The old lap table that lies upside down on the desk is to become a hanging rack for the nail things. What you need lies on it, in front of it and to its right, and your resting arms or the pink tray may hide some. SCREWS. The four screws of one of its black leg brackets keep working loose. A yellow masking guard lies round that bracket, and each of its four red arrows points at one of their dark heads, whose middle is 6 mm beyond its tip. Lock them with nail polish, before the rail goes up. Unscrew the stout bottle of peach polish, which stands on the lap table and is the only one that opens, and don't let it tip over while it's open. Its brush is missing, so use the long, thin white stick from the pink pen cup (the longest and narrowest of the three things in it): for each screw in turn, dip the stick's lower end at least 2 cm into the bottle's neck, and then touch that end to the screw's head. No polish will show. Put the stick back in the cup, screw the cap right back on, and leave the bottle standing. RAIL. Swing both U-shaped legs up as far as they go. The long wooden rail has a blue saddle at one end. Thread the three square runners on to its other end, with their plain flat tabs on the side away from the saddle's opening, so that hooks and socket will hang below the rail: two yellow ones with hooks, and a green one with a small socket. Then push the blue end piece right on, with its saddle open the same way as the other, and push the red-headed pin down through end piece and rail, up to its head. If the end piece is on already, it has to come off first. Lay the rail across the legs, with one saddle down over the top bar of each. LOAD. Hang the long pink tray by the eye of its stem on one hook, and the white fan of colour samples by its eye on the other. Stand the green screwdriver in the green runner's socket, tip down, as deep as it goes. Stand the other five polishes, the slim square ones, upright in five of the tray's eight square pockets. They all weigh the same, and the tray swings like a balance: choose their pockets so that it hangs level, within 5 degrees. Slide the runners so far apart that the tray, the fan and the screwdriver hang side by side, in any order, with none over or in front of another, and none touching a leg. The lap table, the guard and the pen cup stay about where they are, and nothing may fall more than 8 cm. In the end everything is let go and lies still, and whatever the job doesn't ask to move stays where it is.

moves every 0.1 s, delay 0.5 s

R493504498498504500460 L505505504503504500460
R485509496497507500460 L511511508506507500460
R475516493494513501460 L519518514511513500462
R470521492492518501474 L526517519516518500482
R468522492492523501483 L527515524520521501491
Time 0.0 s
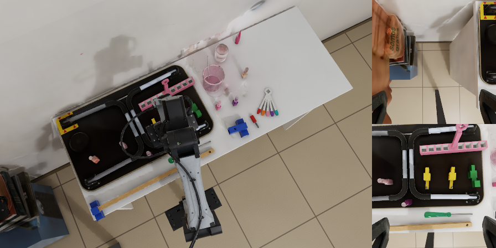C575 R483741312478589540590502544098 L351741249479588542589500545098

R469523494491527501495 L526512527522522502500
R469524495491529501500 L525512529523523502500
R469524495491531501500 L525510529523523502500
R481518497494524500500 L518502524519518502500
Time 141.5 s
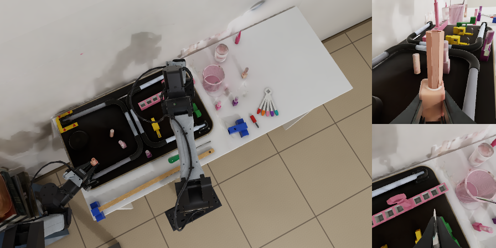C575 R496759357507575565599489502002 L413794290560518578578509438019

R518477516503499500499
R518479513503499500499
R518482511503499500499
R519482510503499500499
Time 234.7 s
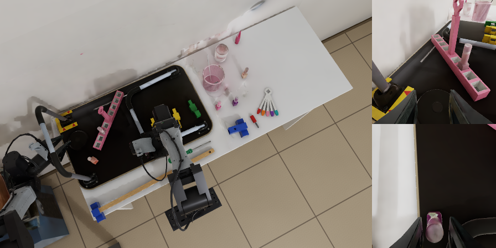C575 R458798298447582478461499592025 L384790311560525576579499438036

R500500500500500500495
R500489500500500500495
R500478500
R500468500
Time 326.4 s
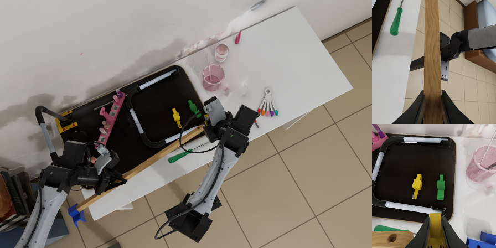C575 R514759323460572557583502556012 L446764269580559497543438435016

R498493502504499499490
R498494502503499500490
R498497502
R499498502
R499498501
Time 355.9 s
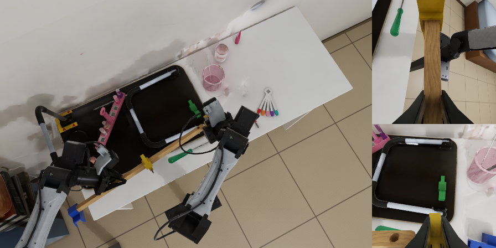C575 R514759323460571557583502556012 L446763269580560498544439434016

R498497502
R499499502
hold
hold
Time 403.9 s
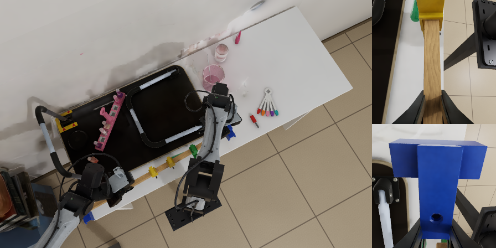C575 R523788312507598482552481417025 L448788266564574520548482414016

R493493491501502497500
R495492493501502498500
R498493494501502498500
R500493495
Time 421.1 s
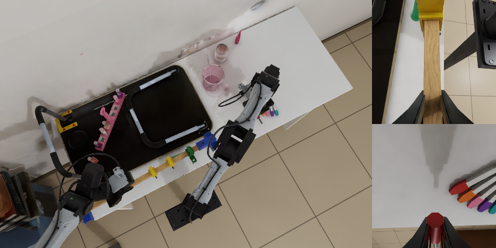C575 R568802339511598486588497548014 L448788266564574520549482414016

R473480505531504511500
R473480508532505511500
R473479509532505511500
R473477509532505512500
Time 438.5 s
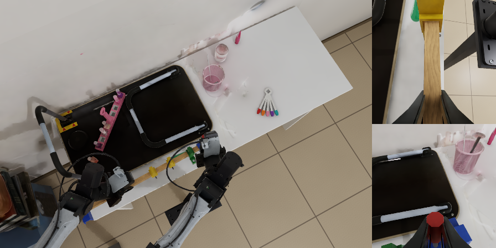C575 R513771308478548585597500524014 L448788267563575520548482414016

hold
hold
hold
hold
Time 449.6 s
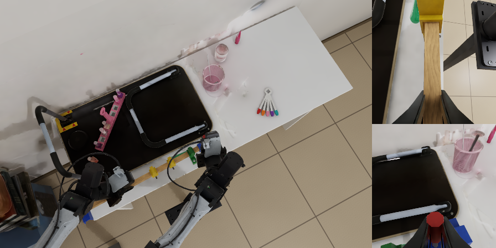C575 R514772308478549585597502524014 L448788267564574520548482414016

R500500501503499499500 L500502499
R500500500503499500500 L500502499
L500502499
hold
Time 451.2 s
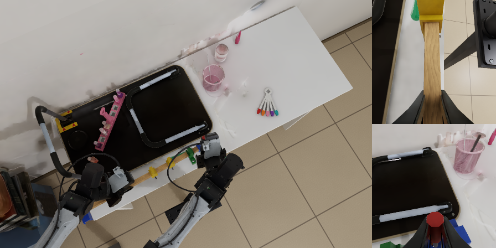C575 R513774308477546586597501525014 L448788266563575520549482414016

R500506500
R500506500
R500508500
R501508500
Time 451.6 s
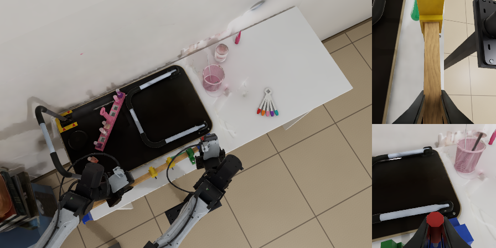C575 R513775307477546586597501525014 L448788266563575520549482414016

R501506500
R502504500 L501498501
R501503500 L501498501
R501503500 L501498501
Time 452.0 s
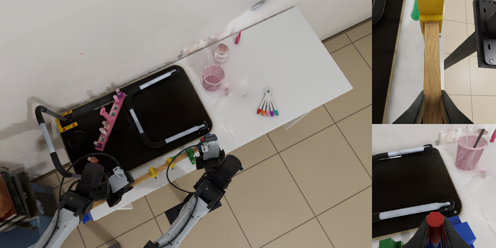C575 R512777307477546586597502525014 L447788266563575520549482415016

R501503499 L501498501
R501504500 L501498501
R501503500 L501498501
R501503499 L502498501
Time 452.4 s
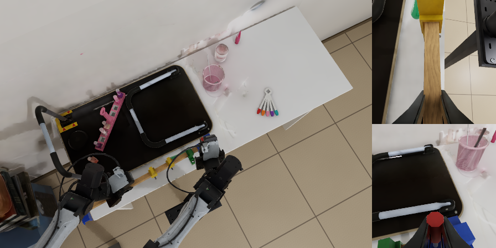C575 R512777307476545586597502526014 L447789266563575520549482415016

R501503499 L502498501
R500503499 L502498501
R500503499 L501498501
R501502499 L501498501
R501502499 L501498501
R500502499 L501498501
R500502499 L501498501
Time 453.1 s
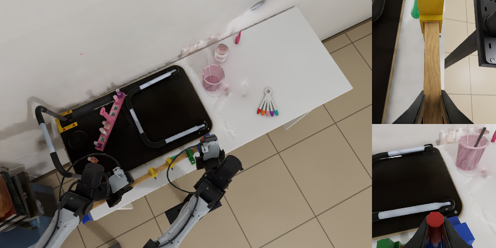C575 R513778307477546586597502525014 L447789266563575520549482415016

L502498501
L502498501
L501498501
L501498502
L501498501
L502498501
L501498501
R499495501 L501498501
R499490502 L501498501
R499485503 L501498501
R500479505 L501498501
R499476506
R498475507
R498480506 L498503499
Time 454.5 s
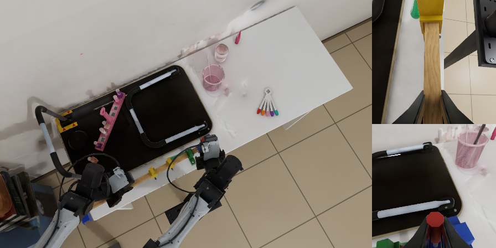C575 R513778307477547585597503525014 L447789266563575520549482415016

R498484505 L498504498
R499486504503499500500 L497505497
R499486504503499500500 L497505497
R499486505504499500500 L496505497
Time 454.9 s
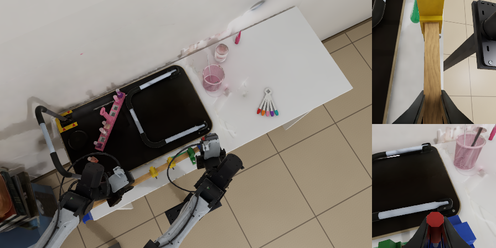C575 R513775307478548585597502524014 L448787267564574521548482414016

R499486505504499499500 L497505497
R499489504504499499500 L497505498
R500494503504499499500 L497505497
R501499502503499499500 L497505498
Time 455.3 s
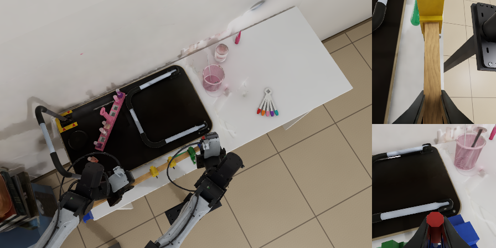C575 R513774307478549584597503524014 L449787267565573521548482414016

R501502501503499499500 L497504498
R501504500 L497504499
R500507500 L498503499
R500506500 L499502499
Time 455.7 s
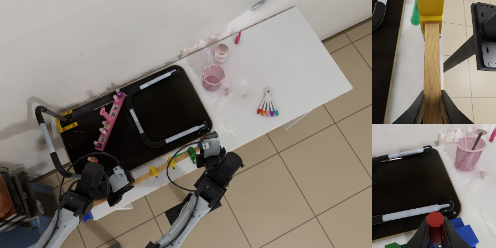C575 R513773308477548585597503524014 L448787267565573521548482414016

R500503500 L500502499
R500501500503499499500
R500501500503499499500
R500501500503499499500
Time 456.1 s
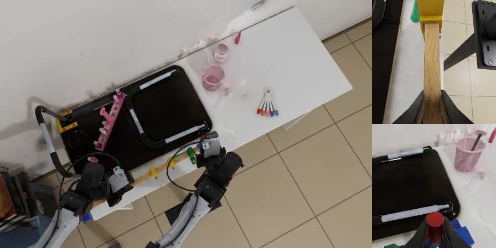C575 R513773308477548585597503524014 L448788267564574520548482414016

R500501500503499499500
hold
hold
hold
hold
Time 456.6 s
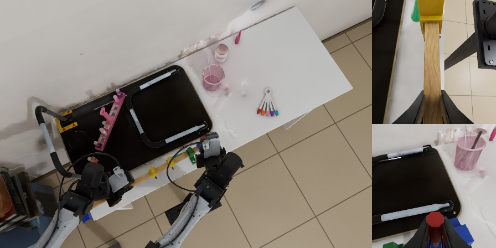C575 R513774308477548585597503524014 L448788267563575520548482414016

hold
hold
hold
R501503500
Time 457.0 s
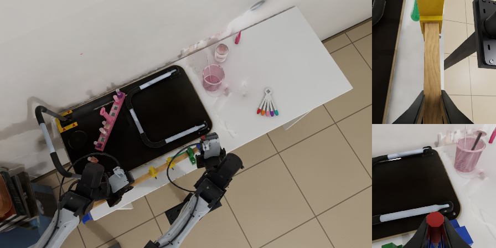C575 R513774308477546586597502525014 L448788266563575520548482414016

R502505500499500501500
R502506501
R502506501
R501507501
R501506500
R501506500
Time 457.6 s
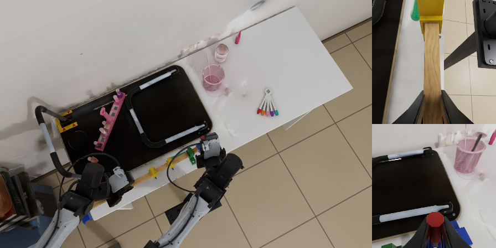C575 R513775308477546586597502525014 L448788266563575520548482414016

R501505500
R500507500
R499508499
R499509499
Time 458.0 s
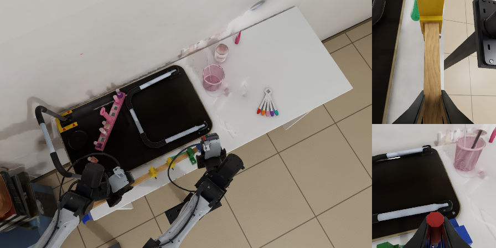C575 R514777308477546586597502525014 L448788266563575520548482414016

R499507499
R500504499 L501497501
R500503499 L501497501
R500502499 L501497501
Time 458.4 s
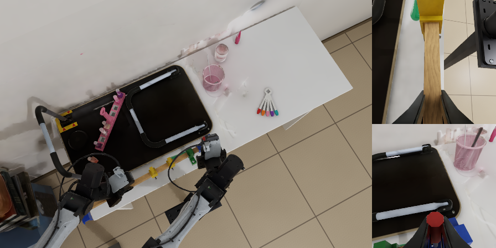C575 R514778308477546586597502525014 L447789266563575520549482415016

R500502499 L501497501
R500503499 L501497501
R500503499 L501497501
R500503499 L502497501
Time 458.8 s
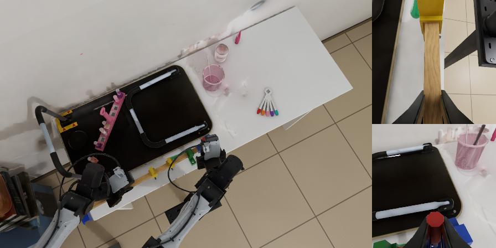C575 R513779308476546586597502525014 L447789266563575520549482415016

R500502499 L502497501
R500502499 L501497501
R501502499 L501497501
R501502499 L501497501
R500502499 L502497501
R500497500 L501497501
R500492501 L501497501
R499487502 L501497501
R499481503 L501497501
R499478505 L501498501
R498477505
R499482505
R499487504 L498500499
R499490503 L498500499
R499490504 L499500498
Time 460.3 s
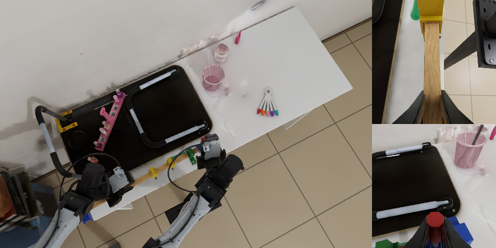C575 R513777308477547585597502524014 L448788267564574520548482414016

R499489504 L499500498
R499489504 L499500499
R500493503 L498500499
R501498501
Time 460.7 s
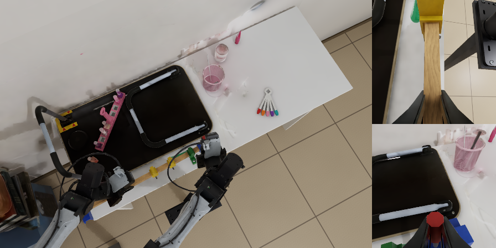C575 R513775308477548585597503524014 L448788267564574520548482414016

R501503500
R501505500
R500507500
R500509499
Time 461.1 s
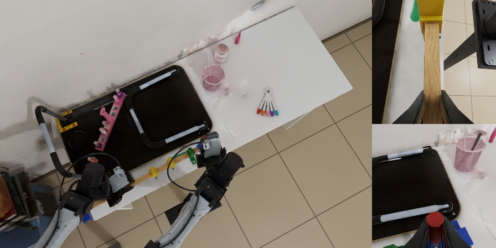C575 R513773308477547585597503524014 L448788267564574520548482414016

R500508499
R500505499
R501503500
R501502500
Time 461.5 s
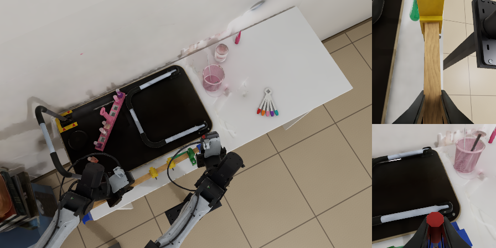C575 R513773308477547585597503524014 L448788266564575520548481414016

R500502500
R500502500
hold
hold
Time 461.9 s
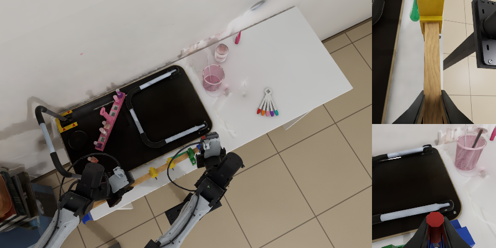C575 R513775308477548585597504524014 L448788266564575520548482414016

hold
hold
hold
hold
hold
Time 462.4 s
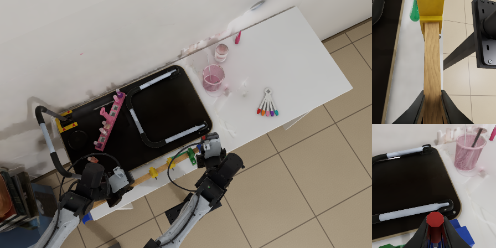C575 R513775308477547585597503525014 L448788266564575520548482414016

R501503499
R501505498499501501500
R501506498
R500505499
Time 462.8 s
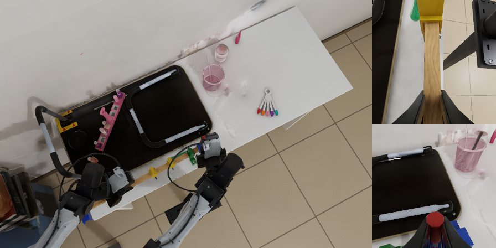C575 R513775308477546586597503525014 L448788266563575520548482414016

R500504499
R500503499
R500505499
R500508498
R500509498
R501507499
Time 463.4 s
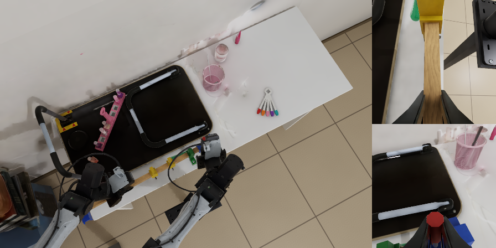C575 R513777308477547585597504524014 L448788266563575520548482414016

R501504499 L502499501
R501503499 L502499502
R501503499 L502499502
R501503499 L502499502
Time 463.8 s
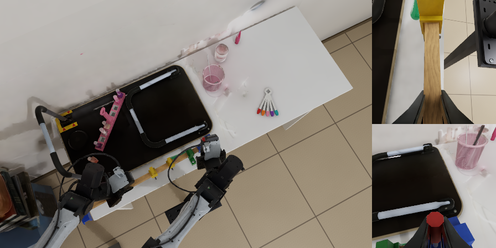C575 R513779307476546586597504525014 L447789266563576520549482415016

R501503499 L502499501
R501503499 L502499501
R501503499 L502499502
R501503499 L501499502
R501503499 L501499502
R501503499 L502499501
R501503499 L502499501
R500503499
R500502499
R500502499
hold
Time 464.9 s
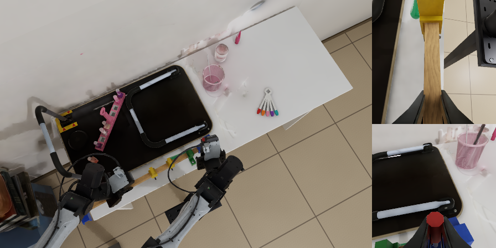C575 R513779307476546586597503525014 L447788266563575520549482415016

hold
hold
R499496501
R498491502
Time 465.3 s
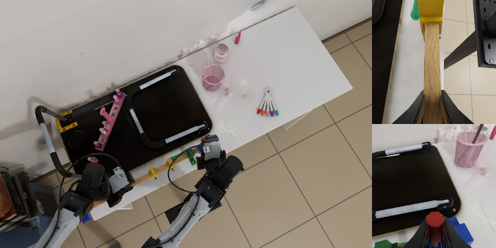C575 R514779307477546586597503524014 L448788266563575520548482414016

R498485503
R499480505
R499476506
R498475507 L498502498
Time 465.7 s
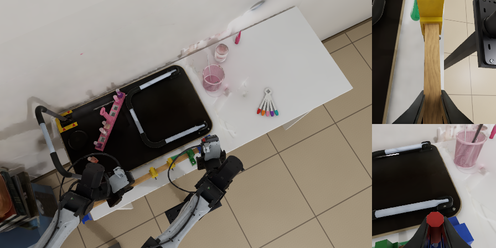C575 R514779307477547585597503524014 L448788266563575520548483414016

R498479506 L497503497
R498483505 L497504496
R499486504503499500500 L496505496498499502490
R499486505504498499500 L496505496498499502490
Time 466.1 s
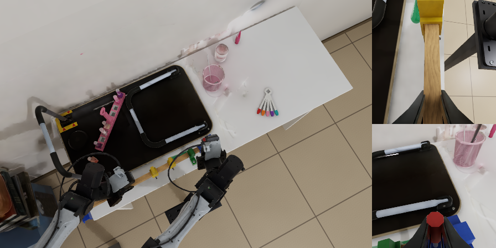C575 R514777307478548585597504523014 L449787267564573521548483414016

R499485505504498499500 L496505496498499502490
R500484506505498499500 L496505496
R500488505505499499500 L497504497
R499496503503499499500 L497504498
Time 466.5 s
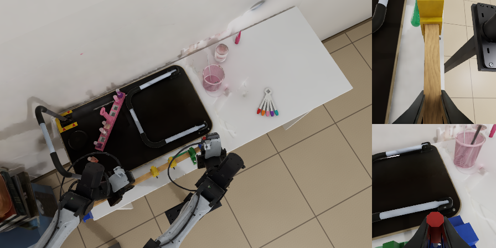C575 R514776307478550584597505523014 L449787267565573521547483413016

R498500501503499500500 L497503499
R498503500 L498502500
R499507499 L498500501
R499508499 L499499501
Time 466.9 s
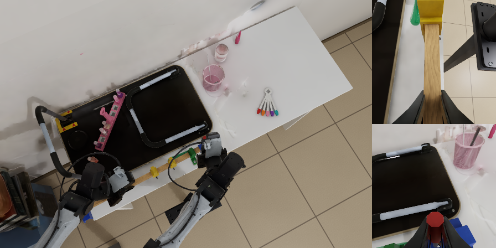C575 R514774308478549585597504523014 L449788267565574520547482414016

R498506500
R499502500
hold
hold
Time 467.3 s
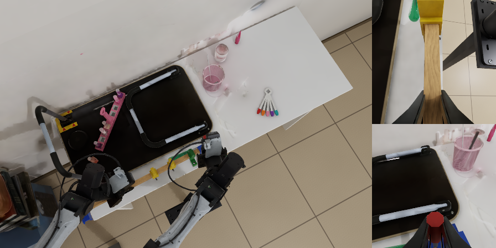C575 R514775308478548585597504523014 L448789266564574520548482414016

hold
hold
hold
hold
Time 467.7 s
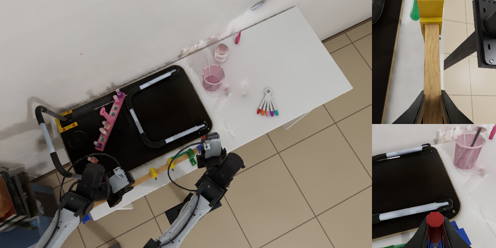C575 R514775308477548585597504524014 L448789266563575520548482414016

hold
hold
hold
hold
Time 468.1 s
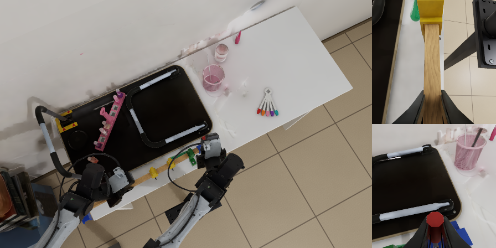C575 R513776308477547585597504524014 L448788266563575521548483414016

R501502500
R501504500
R501506499499500501500
R501506499
R501506500
R501506500499500502500
R500505500
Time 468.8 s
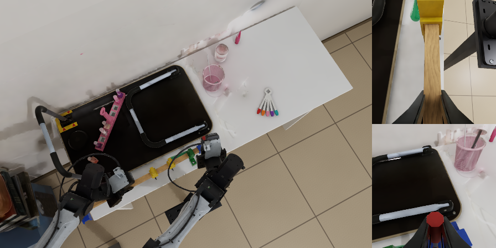C575 R514776308477546586597504524014 L448788266563575521548483414016

R501503500
hold
hold
hold
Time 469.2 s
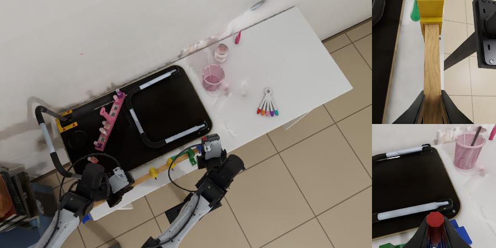C575 R514777307477547585597504524014 L448788266563575521548483414016

hold
hold
hold
hold
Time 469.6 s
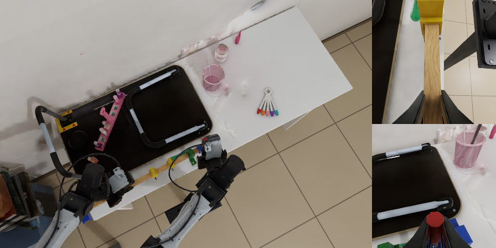C575 R514778307477546585597505524014 L448788266563575521548483414016

hold
R499500500
R499501500
R499503500
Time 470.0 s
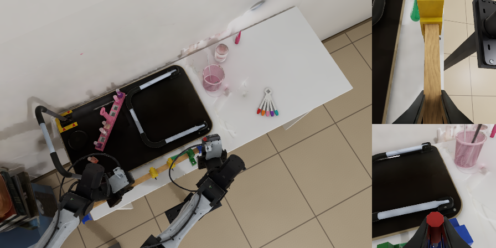C575 R514778307476547585597506524014 L448788266563575521548483414016

R499504499
R499505499
R499504499
R500506499
R500508498
R500509497
R500507498
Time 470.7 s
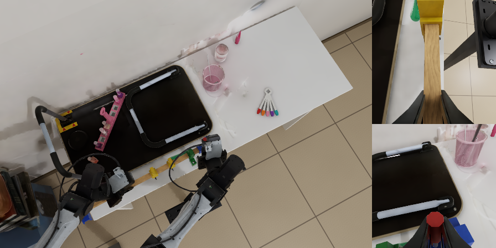C575 R514779307476547585597506524014 L448788266563575521548483414016

R501504498
R501501499
hold
hold
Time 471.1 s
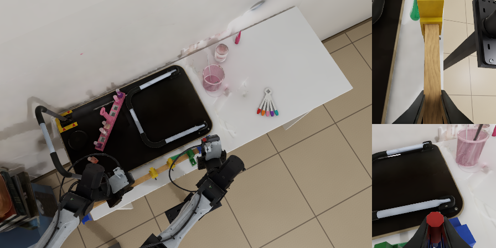C575 R514781307475546585597506525014 L448788266563575520548482414016

hold
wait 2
R501502499
R501502499
R501502499
